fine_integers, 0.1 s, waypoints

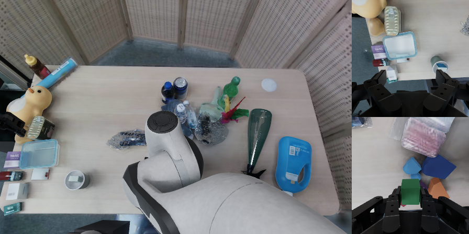R 278 1 102, -21 0 -98, -6 -100 1, 28. L 348 447 280, -17 0 -98, -3 -100 0, 85. Camera 192 -26 854, 36 -1 -93, 3 -100 2
27821,84,10176,31185,-915,-3376,2808,34761,44675,27990,31288,-430,-2745,8469

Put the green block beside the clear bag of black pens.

30480,9343,8514,31160,422,-4033,11,34756,44675,27987,31288,-544,-2748,8500
